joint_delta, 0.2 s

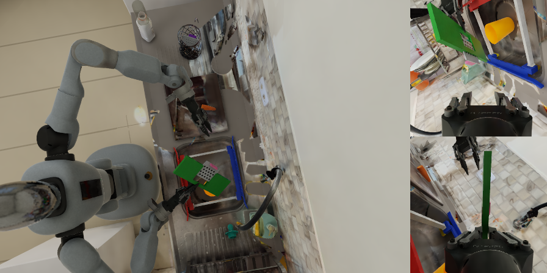R joints -13 34 -77 116 7 -12 56, 494 -76 109, 88 45 13, 17 -56 81, 12. L joints 128 35 -60 -85 39 -23 -41, 595 144 189, 36 -88 -31, 37 44 -82, 46. Camera 537 16 1456, 3 9 -100, 98 -19 1

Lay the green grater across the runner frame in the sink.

R524465474500433471473488 L452520497447528500594482
